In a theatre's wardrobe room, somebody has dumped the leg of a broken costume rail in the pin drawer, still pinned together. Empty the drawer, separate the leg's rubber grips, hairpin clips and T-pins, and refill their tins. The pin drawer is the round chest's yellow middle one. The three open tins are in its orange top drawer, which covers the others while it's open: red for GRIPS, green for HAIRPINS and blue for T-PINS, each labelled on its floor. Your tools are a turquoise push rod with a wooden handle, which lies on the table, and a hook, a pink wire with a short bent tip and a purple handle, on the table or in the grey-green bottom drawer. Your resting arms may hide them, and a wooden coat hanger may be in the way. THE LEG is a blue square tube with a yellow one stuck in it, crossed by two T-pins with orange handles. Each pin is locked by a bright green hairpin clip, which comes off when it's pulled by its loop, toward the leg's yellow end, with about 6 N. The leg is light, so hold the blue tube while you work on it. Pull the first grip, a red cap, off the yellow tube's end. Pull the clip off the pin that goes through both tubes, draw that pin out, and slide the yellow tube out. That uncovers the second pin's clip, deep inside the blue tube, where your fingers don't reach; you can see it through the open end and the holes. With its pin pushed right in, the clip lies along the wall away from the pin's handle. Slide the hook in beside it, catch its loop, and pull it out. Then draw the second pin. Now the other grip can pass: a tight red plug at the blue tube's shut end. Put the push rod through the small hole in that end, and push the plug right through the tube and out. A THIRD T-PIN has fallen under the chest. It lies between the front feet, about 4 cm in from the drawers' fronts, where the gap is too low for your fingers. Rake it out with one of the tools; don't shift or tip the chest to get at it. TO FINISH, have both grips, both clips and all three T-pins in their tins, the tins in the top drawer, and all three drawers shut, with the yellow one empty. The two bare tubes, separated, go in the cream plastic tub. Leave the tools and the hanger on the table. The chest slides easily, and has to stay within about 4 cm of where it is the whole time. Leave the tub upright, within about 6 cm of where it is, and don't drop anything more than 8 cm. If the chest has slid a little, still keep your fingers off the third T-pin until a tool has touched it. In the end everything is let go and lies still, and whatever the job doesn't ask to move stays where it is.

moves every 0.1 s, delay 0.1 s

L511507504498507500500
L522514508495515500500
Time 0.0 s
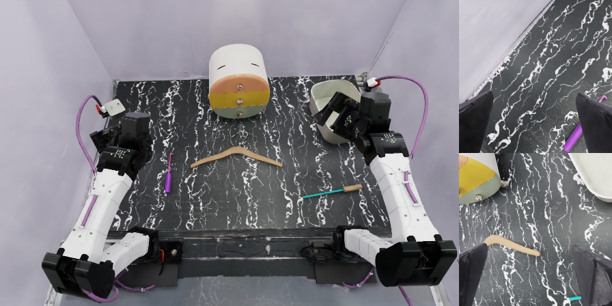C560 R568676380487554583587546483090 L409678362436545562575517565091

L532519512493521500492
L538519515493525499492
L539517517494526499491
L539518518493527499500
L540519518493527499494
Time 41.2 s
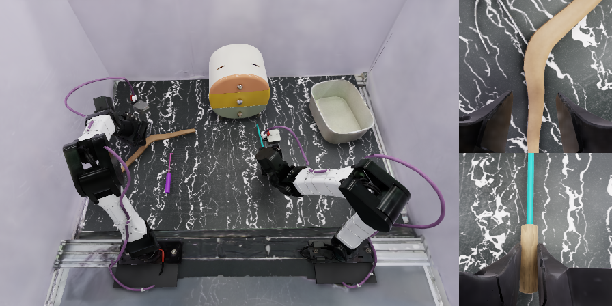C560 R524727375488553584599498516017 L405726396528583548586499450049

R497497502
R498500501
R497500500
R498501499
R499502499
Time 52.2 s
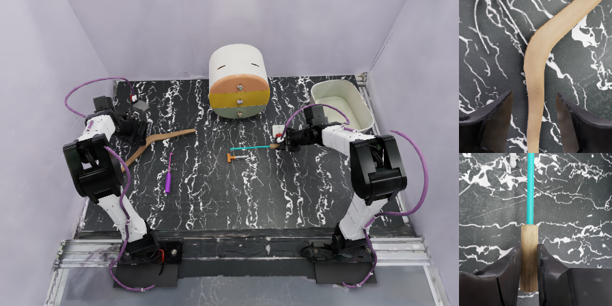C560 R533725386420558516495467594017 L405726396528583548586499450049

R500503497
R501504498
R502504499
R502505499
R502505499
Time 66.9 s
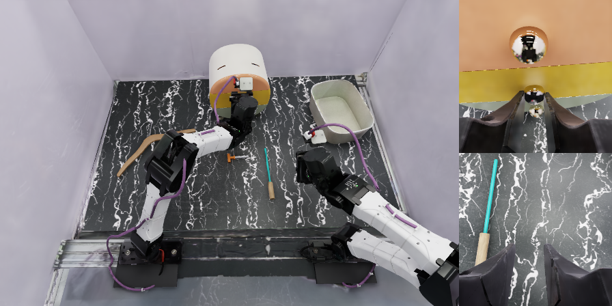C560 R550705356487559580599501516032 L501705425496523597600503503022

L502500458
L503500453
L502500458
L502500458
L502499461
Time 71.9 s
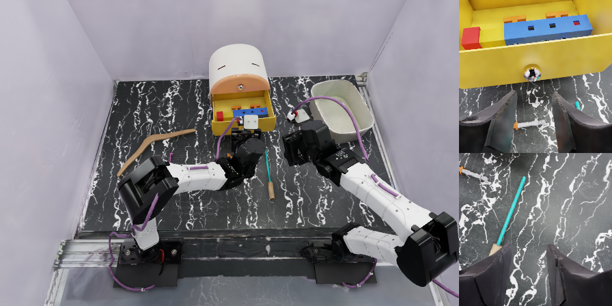C560 R540700369467565569591501542038 L504702385502523597600502497040

R469473523504475503506 L463499488494500501500
R471472524504476504500 L460507489492501504500
R470472525504475504500 L457506490491501504500
R470473525505474504500 L458505490490503504500
R472475522504475503500 L462509489490503504500
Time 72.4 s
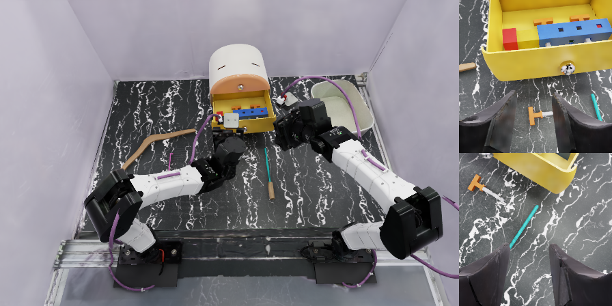C560 R532695380452563560579502561043 L491695380504526597600499496040

R470477523504472503506 L474514492491502505500
R469477524504470503506 L488518495493502505500
R474480517504475504500 L496524498493501506500
R474483516504474504500 L497524499494500505500
R473484515504472504500 L496521500495499505500
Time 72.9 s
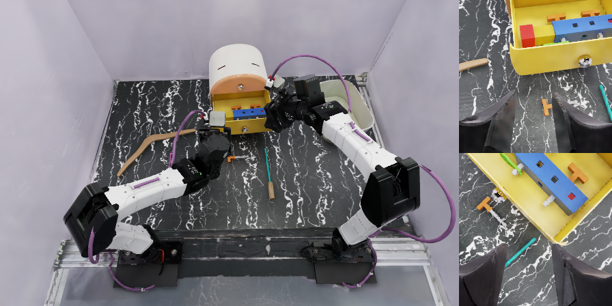C560 R524690392437560549562502578049 L483692377507530595600499493040

R469481523506468505500 L496520501496499504500
R468485525507467505500 L496518501496499504500
R470491520507466505500 L497515501497499503500
R471493515506466504500 L499508501
R478492505505473504500
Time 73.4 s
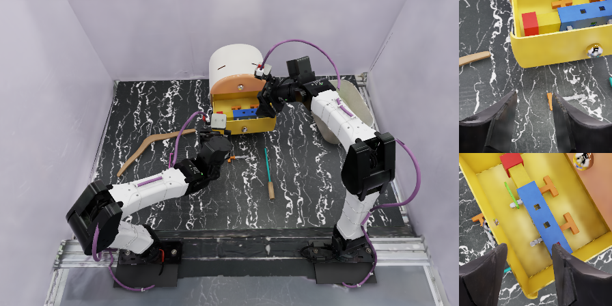C560 R515688405423555532536497593049 L482697377505534594600503493040

R481494501504475504500
R483496496503476504500 L500498501
R482494500504477505500 L500498501
R486497497502481504500 L500498501
R490500492501484504500 L501498501
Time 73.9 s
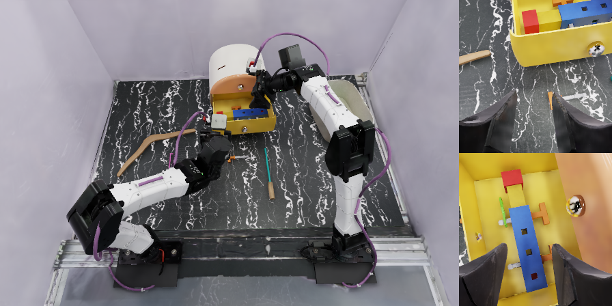C560 R509689412417553516513491599049 L482698377505534594600503493040

R491497491501485504500
R490494493501486505500 L501498501
R489493495501486505500
R490497493500486504500
R491498492500487504500
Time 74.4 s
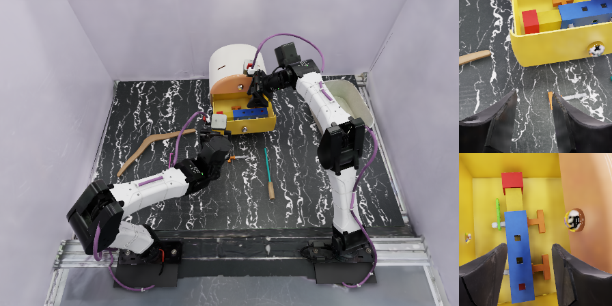C560 R506691415415552508502487599049 L482698377505534594600503493040

R492498490499488504500
R494496487498490504500 L501498500
R494493487498492504500 L501498500
R495491487498493504500 L500498501
R495490488498494505500 L500498500
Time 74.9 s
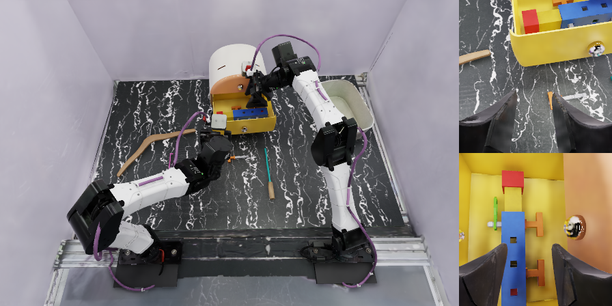C560 R505693415415552503495485599049 L482698377505534594600503493040

R495491488498495505500 L500498500
R495492488497495505500 L500498500
R496493489497496504500 L500498500
R497492491498497503500
R498493495499498502500
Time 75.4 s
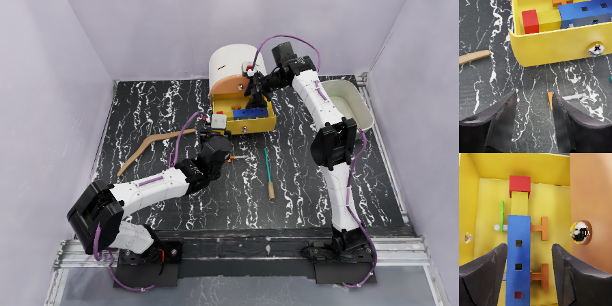C560 R504692413413550499492487599049 L482698377505534594600503493040

R498494498
R499495500
R499502501
R500505501
R500504501
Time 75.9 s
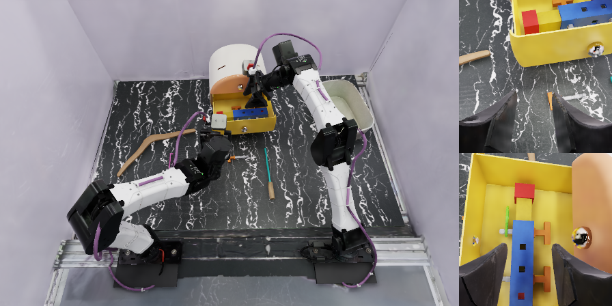C560 R504689412412548498490487599049 L482698377505534594600503493040

R500504501
R500504501
R500504501
R500504502
R500503501
R501502501
R501500501
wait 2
R500513500499501496500
R500525499497502492500
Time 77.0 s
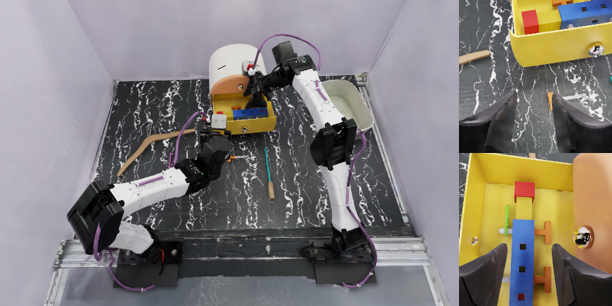C560 R504691412413549498491488599049 L482698377505534594600503493040

R501526499497502492500
R501530499497502491500
R499531498498501491500
R497531498499501491500
R495524498500500493500
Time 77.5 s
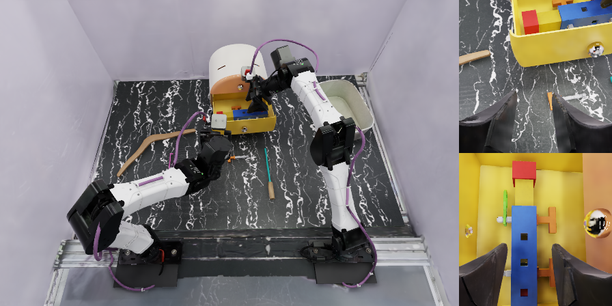C560 R506698413417556499493492599049 L482698377505534594600503493040

R495519499501500494500
R496514500502500495500
R496515500501500496500
R496515499501499496500
R496512499501499496500
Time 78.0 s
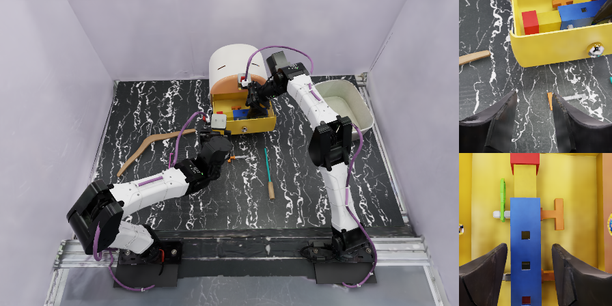C560 R506705413421561499493493600049 L482697377505534594600503493040

R495513498501499496500
R495515498501499496500
R496513498500499497500
R496510498
R496506498
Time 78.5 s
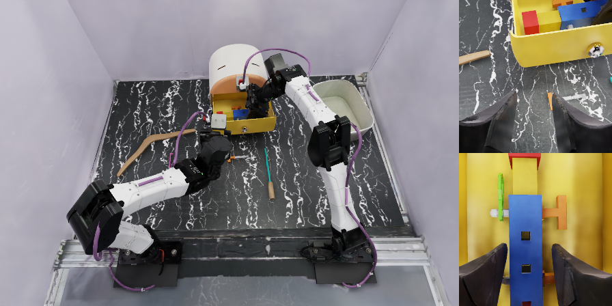C560 R506708413423564500494493600049 L482697377505534594600503494040

R496505498
R496505498
R496506498
R496505498
R497504498
R498503499
R500502500
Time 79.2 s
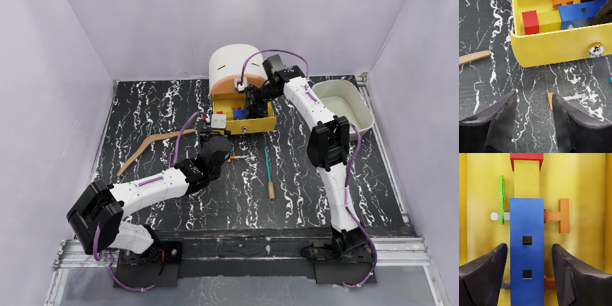C560 R505708412423564499493493599049 L482697377505534594600503494040

hold
hold
hold
R501500500500500500460
R501500501500500500460
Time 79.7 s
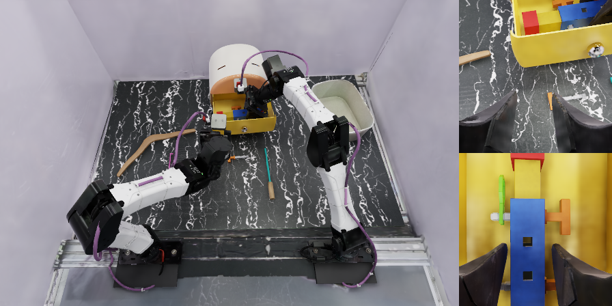C560 R505709412424564499492492599044 L482697377505534594600503494040

R501500500500500500462
R501500500500500500469
R501501500500500500469
R501501499500500499469
R501490499500500500490
